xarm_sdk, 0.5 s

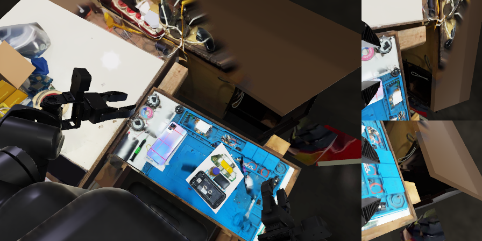R 338 -253 93, 79 22 -58, -6 -90 -42, 53. L 307 287 159, 69 -40 -61, -30 -92 26, 53. Camera 168 -3 856, 24 16 -96, 54 -84 0
right.set_servo_cartesian([338.3, -252.9, 93.2, -143.8, -44.3, -30.6])
right.set_gripper_position(477)
left.set_servo_cartesian([307.3, 286.8, 158.8, 157.2, -48.8, -0.8])
left.set_gripper_position(480)

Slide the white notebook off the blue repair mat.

right.set_servo_cartesian([305.8, -233.3, 89.3, -142.0, -34.7, -35.2])
right.set_gripper_position(465)
left.set_servo_cartesian([289.3, 228.3, 139.7, 145.7, -39.4, 15.2])
left.set_gripper_position(470)
